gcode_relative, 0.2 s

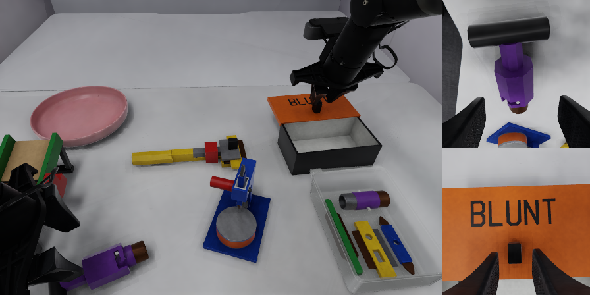R 499 -241 100, 40 4 -92, 11 -99 1, 27. L 197 163 87, 17 -33 -93, 94 32 6, 61. Camera -2 -16 427, 74 -4 -67, -5 -100 0

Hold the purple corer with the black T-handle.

T1 G91 G1 X0.0 Y0.0 Z0.0 A0.0 B0.0 C0.0 S28.1
T2 G91 G1 X0.0 Y-1.7 Z-3.0 A0.2 B1.1 C1.3 S59.8
